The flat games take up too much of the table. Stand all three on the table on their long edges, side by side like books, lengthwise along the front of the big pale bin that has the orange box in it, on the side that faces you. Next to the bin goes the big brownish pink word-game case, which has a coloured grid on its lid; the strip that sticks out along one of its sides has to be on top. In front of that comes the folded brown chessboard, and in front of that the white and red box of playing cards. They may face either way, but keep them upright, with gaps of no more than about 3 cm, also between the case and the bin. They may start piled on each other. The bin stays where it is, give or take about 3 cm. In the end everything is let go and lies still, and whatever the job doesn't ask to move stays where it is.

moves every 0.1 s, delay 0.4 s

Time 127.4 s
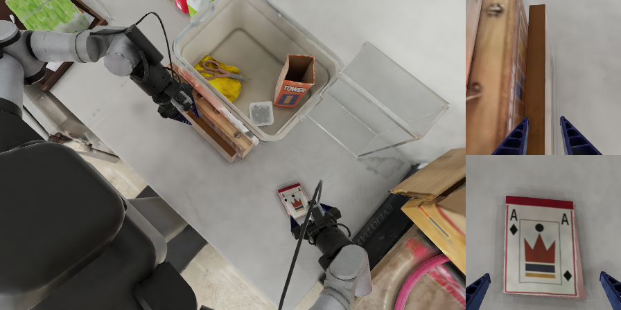C582 R562738234477583551591499542103e527644172 L471707304550574455433500426034e372648333

L512497471499498517506
L511496471499498518500
L510495473499498517505
L509495478499498513500
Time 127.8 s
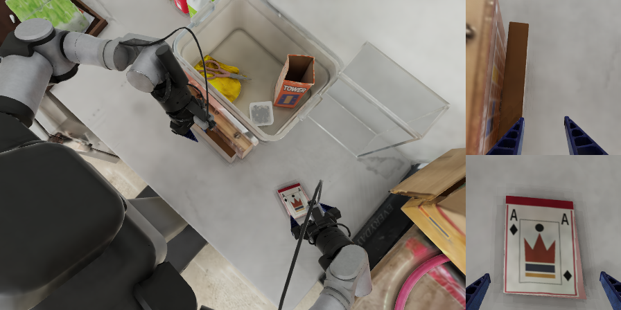C582 R562738234477583551591499542103e527644172 L476706291532583454438482424040e392648334

L507496483499498511500
L504498491500499506500
L503498492500499505500
L502498491500499506500
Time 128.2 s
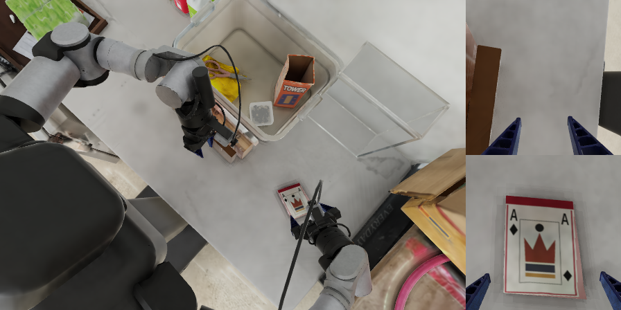C582 R562738234477583551591499542103e527644172 L480705279512587453447466423046e412647330

L503497490500499505500
L503498493500499505500
L502498493499500505500
L502498494499499504500
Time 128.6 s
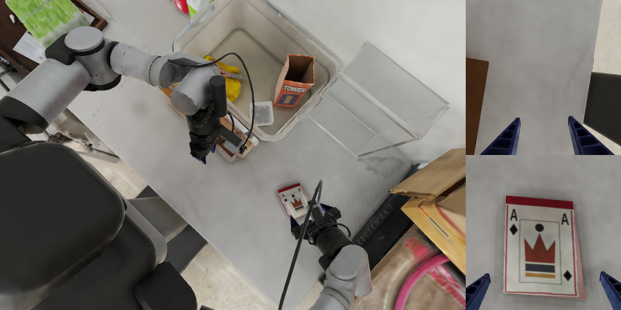C582 R562738234477583551591499542103e527644172 L482704275504588453452460422047e420645327

L502499494500499504500
L501499494500500504500
L501499496
hold
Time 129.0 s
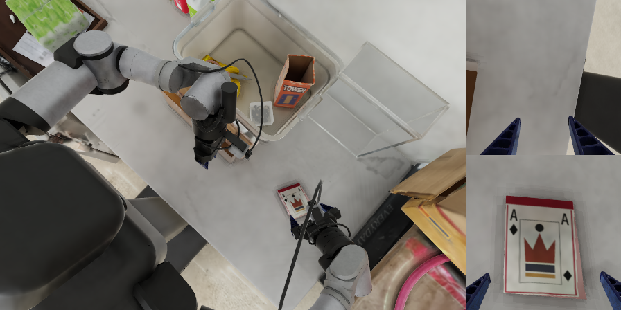C582 R562738234477583551591499542103e527644172 L483703271499588452455457422047e425644324

hold
hold
R498514502
R497528503
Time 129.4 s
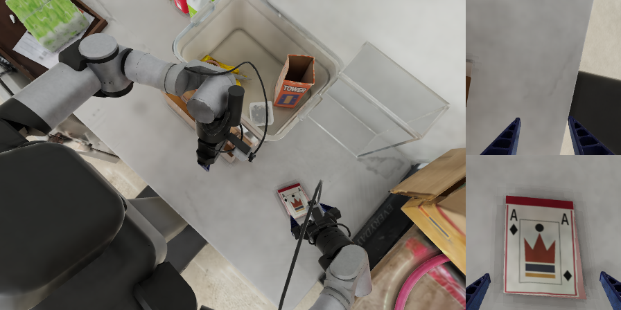C582 R562738234477583551591499542103e527644172 L483702270496588452457455422047e428644322

R496531503
R499525504
R499517504
R499512503
R501507501
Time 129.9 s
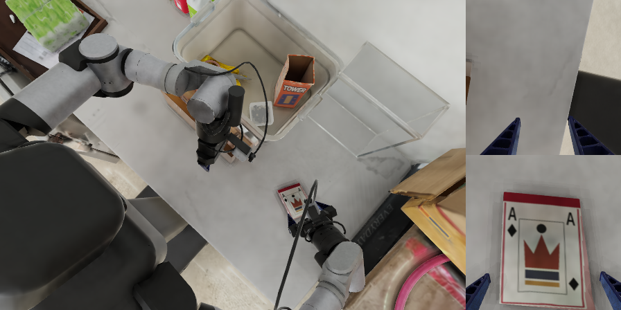C582 R561745235476583551590500543103e527648175 L483702269496588452457455422047e428644322

R501504500
R501502499500500499460
R500501500500500500460
R499500499500500500460
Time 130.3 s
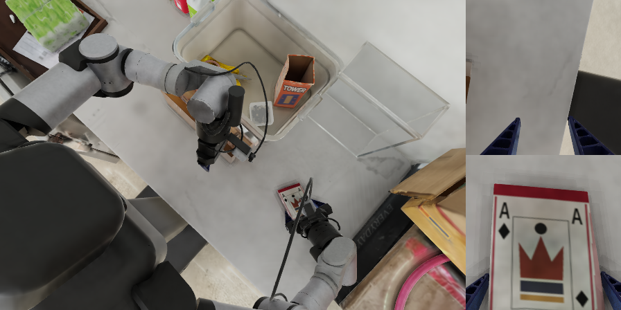C582 R560752237476583551591500543103e526653180 L483702269495588452457455422047e428644322

R500500499500500500460
R500501499500500500460
R496480500501499499490
R491460502503498497490
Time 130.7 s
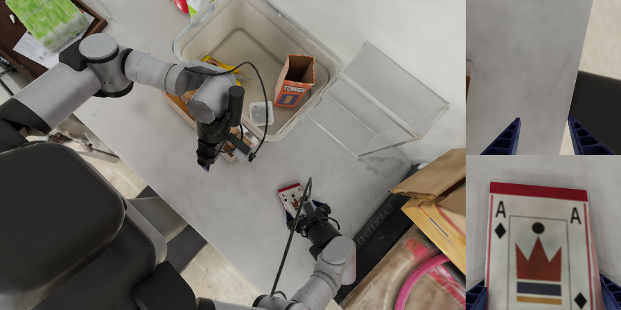C582 R561752237477583551591499542093e526653180 L483702269495588452457455422047e428644322

R479464507507495494490
R467480512510493492490
R469491508507495494490
R473490508507495493490
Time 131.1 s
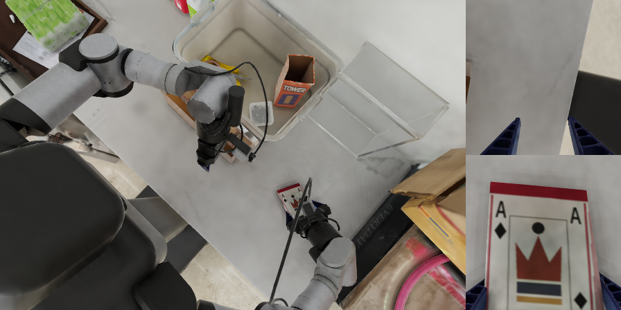C582 R560748236478583551590498543093e525651176 L483702269495588452457455422047e428644322

R470489510510494491490
R473492507508495494490
R473492507507495494490
R472488511509494491490
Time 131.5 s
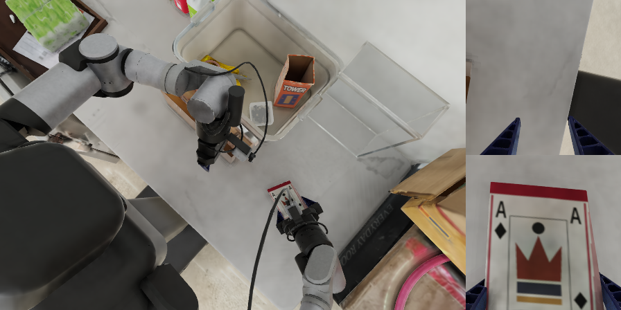C582 R550740240483579558586483548093e523642162 L483702269495588452457455422047e428644322

R473491508507495494490
R474491507508495493490
R472489510510494490490
R473492508508496494490
